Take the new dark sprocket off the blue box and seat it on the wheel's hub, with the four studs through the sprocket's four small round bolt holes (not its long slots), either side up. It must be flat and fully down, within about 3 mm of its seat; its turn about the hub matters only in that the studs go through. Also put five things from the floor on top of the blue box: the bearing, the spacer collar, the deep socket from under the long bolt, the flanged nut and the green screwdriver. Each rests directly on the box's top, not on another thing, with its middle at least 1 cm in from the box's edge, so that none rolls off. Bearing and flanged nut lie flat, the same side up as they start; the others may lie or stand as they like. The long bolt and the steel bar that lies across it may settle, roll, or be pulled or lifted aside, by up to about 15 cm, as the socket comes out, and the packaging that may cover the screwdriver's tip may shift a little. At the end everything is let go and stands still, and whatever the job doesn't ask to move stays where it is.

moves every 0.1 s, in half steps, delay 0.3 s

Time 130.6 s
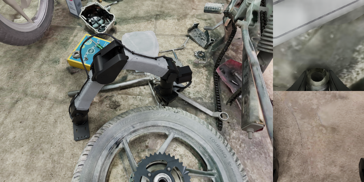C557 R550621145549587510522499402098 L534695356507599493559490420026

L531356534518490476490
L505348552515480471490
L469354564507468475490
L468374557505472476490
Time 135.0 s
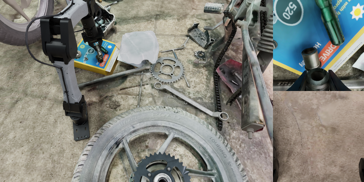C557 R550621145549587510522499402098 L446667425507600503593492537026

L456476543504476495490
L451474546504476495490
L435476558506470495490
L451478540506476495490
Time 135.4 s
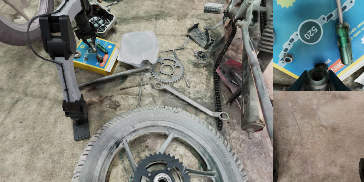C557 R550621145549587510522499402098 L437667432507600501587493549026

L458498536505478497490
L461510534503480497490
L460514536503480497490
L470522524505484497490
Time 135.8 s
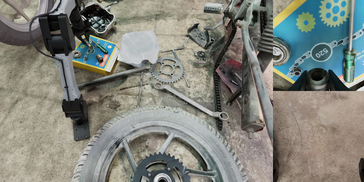C557 R550621145549587510522499402098 L428668438507600501580494560026

L486518519509492498490
L497516510507496498490
L501514498
L499508502503498497490
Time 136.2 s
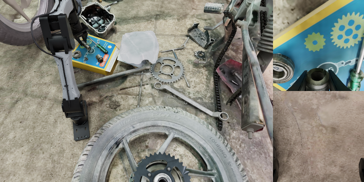C557 R550621145549587510522499402098 L422675442507600500575494566026

L501500502505498497490
L501498504506498495490
L501500504503498497490
L500498508505498497490
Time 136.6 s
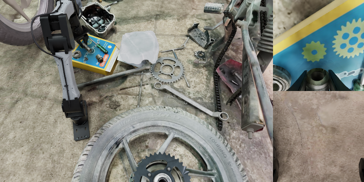C557 R550621145549587510522499402098 L422679442507600501575494566026

L499502510505498497490
L500508508
L501506504
L501500502
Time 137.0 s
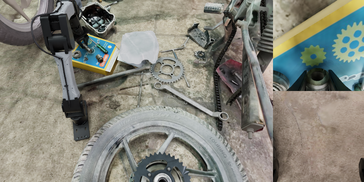C557 R550621145549587510522499402098 L422681443507600502575494566026

L499494502
L499494502
L499494502
L499494502
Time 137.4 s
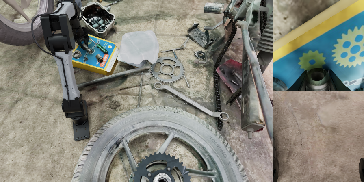C557 R550621145549587510522499402098 L422682444507600502575494566026

L499494502
L499494502
L499494502
L499494502
L499494502
L499494502
L500494500
L500494500
L500494500
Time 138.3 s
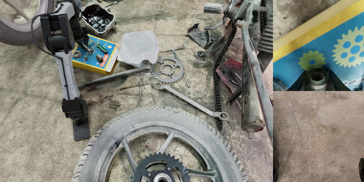C557 R550621145549587510522499402098 L422682444508600502574493567026

L500494500
L500494500
L500494500
L500494500
L500494500
L500494500
L500494500
L500494500
L500494500
L500496500
L500496500500500500524
L500496500500500500524
L499496502500500500519
L499496502
L499496502
L499496502
L498466501502500501500
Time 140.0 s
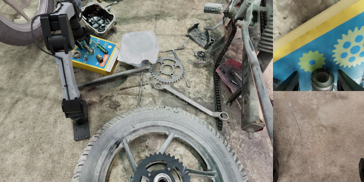C557 R550621145549587510522499402098 L422682444508600502574492567048

L496438501503502503500
L507396498512508510500
L517370492522514517500
L540362477528520525511
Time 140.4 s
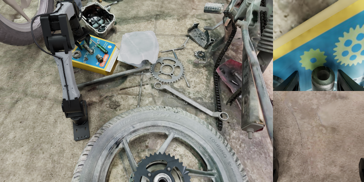C557 R550621145549587510522499402098 L422681443508600501574493567048

L561368464532526533511
L572388446527530535513
L568410439522526538508
L550434450516520536508
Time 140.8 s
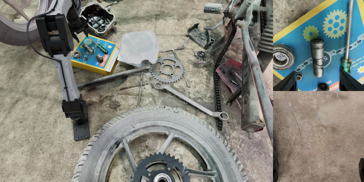C557 R550621145549587510522499402098 L426661440503599512578490562056

L537450461513514533500
L513476477505506525500
L499496489501502519500
L491508495498498514500
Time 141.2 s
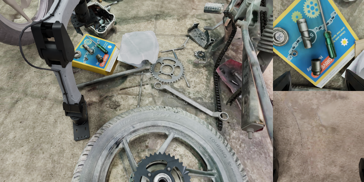C557 R550621145549587510522499402098 L439643431493596528588493548069

L495512496497500511500
L497508497497500510500
L499506498497502510500
L500506500498502508500
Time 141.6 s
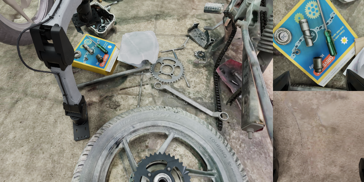C557 R550621145549587510522499402098 L440641429488594530588496547070

L500504500498502508500
L501504498498502508500
L501504498498502508500
L500504500498502508500
L500504500498502508500
L500504500498502508500
L501506498498502508500
L500504500498502508500
L500506500498502508500
L500506500498502506500
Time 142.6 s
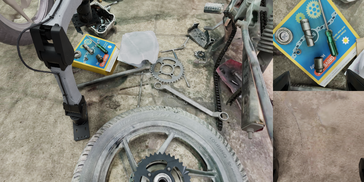C557 R550621145549587510522499402098 L440641429487594530588497547070

L501506498498502506500
L501506498496502505500
L501506498496502505500
L500504500
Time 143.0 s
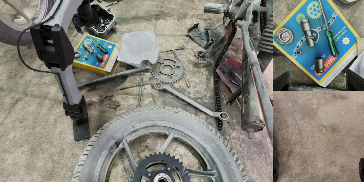C557 R550621145549587510522499402098 L440641428486594530588498547070

L502504501
L502504501
L501504502
L501504502
L501504502
L501504502
L501504502
L501504502
L501504504
L499504504
L499504504
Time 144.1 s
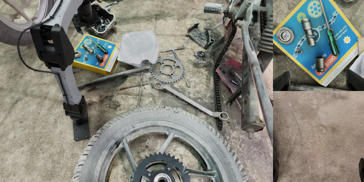C557 R550621145549587510522499402098 L440641428486594530589499546070

L501504504
L501504504
L501504504
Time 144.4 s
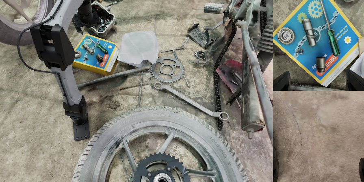C557 R550621145549587510522499402098 L440641428485594530589500546070

done
